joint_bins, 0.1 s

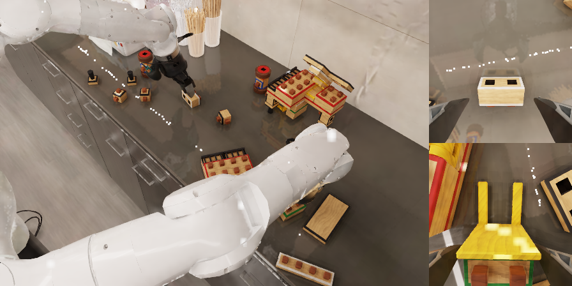R joints 13 -67 -58 -42 63 11 66, 564 -267 22, 2 13 -99, 97 -23 -1, 74. L joints -22 -71 58 -55 32 -51 -8, 614 215 64, 25 -4 -97, 16 99 0, 74. Camera 133 -458 807, 42 46 -78, 74 -67 0

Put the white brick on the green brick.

133 129 127 125 128 129 131 250 128 128 128 128 128 128 128 251
